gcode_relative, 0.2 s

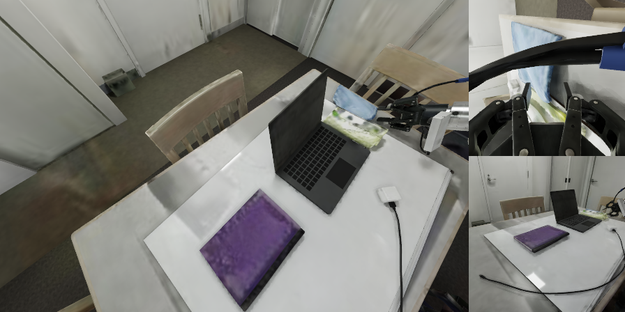R 606 -547 39, 81 8 -58, -58 -7 -81, 49. Camera 655 194 544, 34 -29 -89, -65 -76 0

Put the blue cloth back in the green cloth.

G91 G1 X6.0 Y0.0 Z0.0 A0.0 B0.0 C0.0 S48.7
